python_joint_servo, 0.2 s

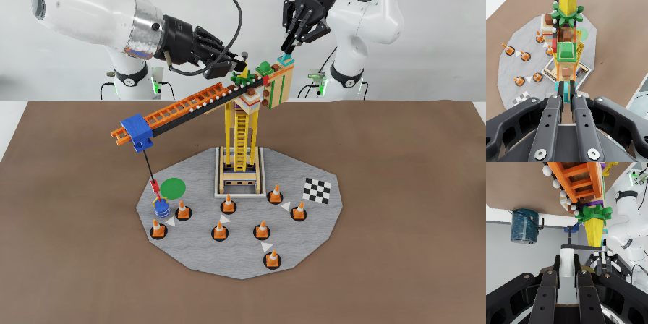R joints 15 1 1 -96 60 96 85, 493 -26 451, -20 84 -50, -97 -24 0, 17. L joints -36 -38 -2 -134 -16 129 24, 374 93 404, 33 -46 -83, -81 -59 1, 10. Camera 1055 -45 890, -59 4 -81, 3 100 3
right.servo_j([0.255, 0.015, 0.013, -1.671, 1.055, 1.677, 1.482])
right.gripper.move(0.017)
left.servo_j([-0.635, -0.658, -0.042, -2.339, -0.281, 2.256, 0.421])
left.gripper.move(0.010)

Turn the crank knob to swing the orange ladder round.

right.servo_j([0.267, 0.031, 0.027, -1.657, 1.058, 1.695, 1.499])
right.gripper.move(0.007)
left.servo_j([-0.582, -0.735, -0.138, -2.404, -0.251, 2.288, 0.264])
